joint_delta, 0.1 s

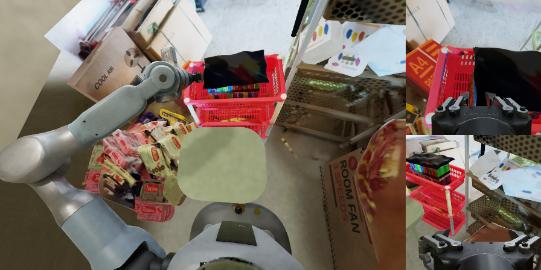R joints -141 33 137 91 47 -33 -80, 297 -574 864, 71 38 -59, 49 -87 3, 104. L joints 122 44 -101 -98 -152 23 -53, 647 159 768, 64 -13 -76, 0 -99 17, 31. Camera 163 -2 1330, 36 20 -91, 7 -98 -19

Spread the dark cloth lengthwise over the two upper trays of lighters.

L487492495492492503491501
